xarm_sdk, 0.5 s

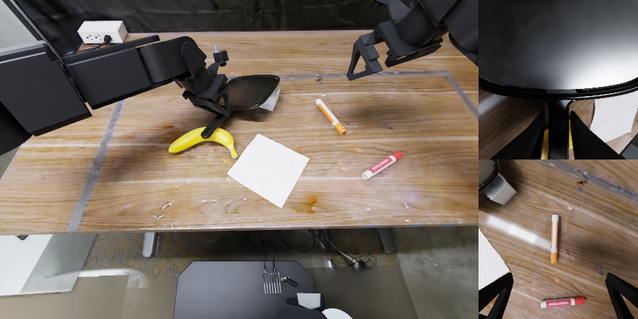R 600 -246 178, 28 13 -95, 42 -91 0, 99. L 598 70 51, -4 -45 -89, -46 -79 41, 27. Base. Camera 218 27 463, 50 0 -87, 0 -100 0
right.set_servo_cartesian([600.3, -245.5, 177.6, -179.8, -18.1, 24.5])
right.set_gripper_position(845)
left.set_servo_cartesian([598.2, 70.2, 51.2, 155.3, -10.1, -25.7])
left.set_gripper_position(229)
base.move(0.0, 0.0, 0.0)

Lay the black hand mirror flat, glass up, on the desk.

right.set_servo_cartesian([600.3, -245.6, 177.7, -179.8, -18.1, 24.5])
left.set_servo_cartesian([598.6, 72.8, 53.3, 157.6, -9.8, -25.6])
left.set_gripper_position(0)
